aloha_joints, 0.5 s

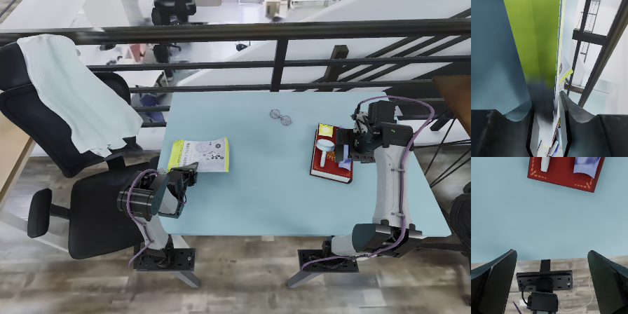R joints -10 80 98 -80 -3 -6, 271 -341 276, 47 -3 -88, -6 -100 0, 82. L joints -9 102 15 69 -4 -92, 373 221 57, 95 -7 -31, 31 0 95, 20. Camera -181 30 974, 55 1 -84, 1 -100 -1
[-0.150, 1.776, 0.256, 1.203, -0.069, -1.611, 0.23, -0.176, 1.402, 1.711, -1.391, -0.050, -0.096, 0.94]

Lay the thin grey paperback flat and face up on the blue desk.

[-0.157, 1.779, 0.266, 1.215, -0.110, -1.609, 0.00, -0.176, 1.402, 1.711, -1.391, -0.050, -0.096, 0.95]
